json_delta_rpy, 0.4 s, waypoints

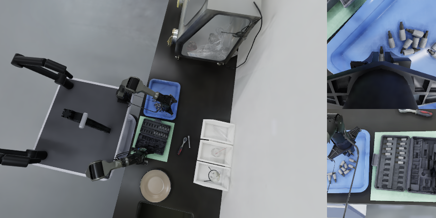R 267 -75 30, 3 35 -94, 100 5 5, 0. L 359 258 29, -2 0 -100, -78 63 1, 11. Camera 400 -88 1337, -4 25 -97, 98 20 1

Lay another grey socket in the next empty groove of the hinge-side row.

{"right": {"position": {"x": -2.6, "y": -1.2, "z": -10.9}, "rotation": {"roll": -0.9, "pitch": 1.1, "yaw": -0.3}}, "left": {"position": {"x": -13.0, "y": -44.0, "z": 44.3}, "rotation": {"roll": 1.6, "pitch": -5.2, "yaw": -31.9}, "grip": 0.05}}
